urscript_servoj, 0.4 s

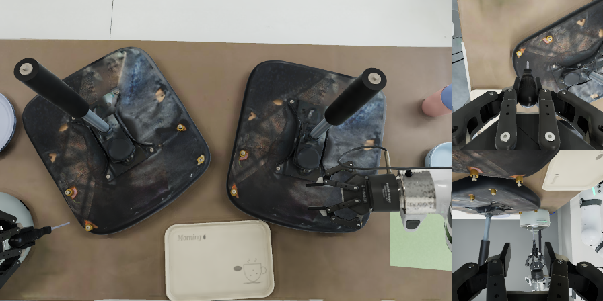R joints -7 -9 5 -134 68 100 56, 449 -181 238, -7 91 -42, -100 -7 1, 45. L joints 32 -46 -25 -135 -23 96 -79, 366 388 297, 10 -7 -99, 99 14 9, 26. Camera 450 15 874, 15 -1 -99, 1 -100 1
servoj([-0.1142, -0.1559, 0.0839, -2.3419, 1.1781, 1.7406, 0.9785]) # right
rq_move(123) # right
servoj([0.5569, -0.7954, -0.4332, -2.3601, -0.4094, 1.6840, -1.3799]) # left
rq_move(179) # left

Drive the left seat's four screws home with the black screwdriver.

servoj([0.4216, -0.5675, -0.3402, -2.2667, -0.2660, 1.7566, -1.8884]) # left
rq_move(255) # left
